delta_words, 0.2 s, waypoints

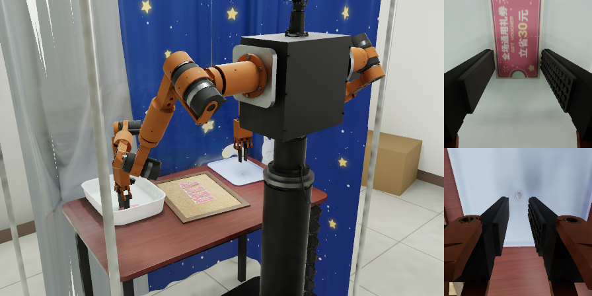R 97 716 1822, 0 100 1, 88 0 48, 19. L -384 785 1470, 1 100 0, 57 0 -83, 46. Camera 804, 0 34 94, 100 0 0

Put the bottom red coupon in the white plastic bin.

R left 1 down 3 near 6 tipaway 0 open 1 L left 3 down 5 tipaway 0 close 4
